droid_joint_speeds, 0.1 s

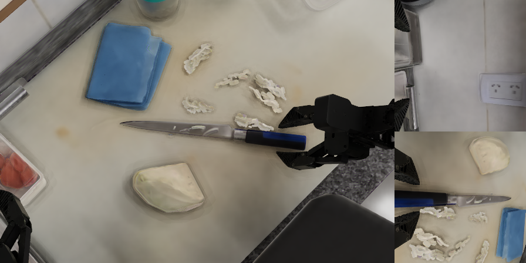R joints 54 -19 -11 -147 10 40 40, 224 -218 33, 49 41 -77, 64 -77 0, 44. L joints 20 9 6 -139 9 38 -5, 487 232 195, 96 -13 -24, -13 -99 -1, 95. Camera 170 41 1065, 16 -15 -98, -69 -72 0

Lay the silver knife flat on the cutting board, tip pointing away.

[0.02, -0.01, -0.02, -0.04, 0.00, 0.02, 0.00, 1.00, 0.00, 0.00, 0.00, 0.00, 0.00, 0.00, 0.00, 0.00]
